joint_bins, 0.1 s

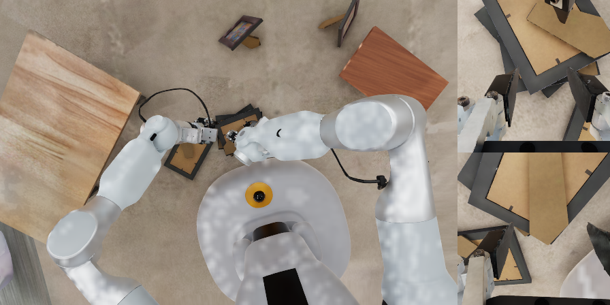R joints 21 83 -111 89 -136 23 17, 284 17 124, -11 17 -98, -85 -53 0, 69. L joints -5 -57 88 -71 -26 -8 40, 353 77 119, -23 -47 -85, -90 43 1, 45. Camera 467 -19 1162, -20 8 -98, -31 -95 -1

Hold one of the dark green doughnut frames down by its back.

125 125 133 127 120 131 133 181 128 128 128 128 128 128 129 123
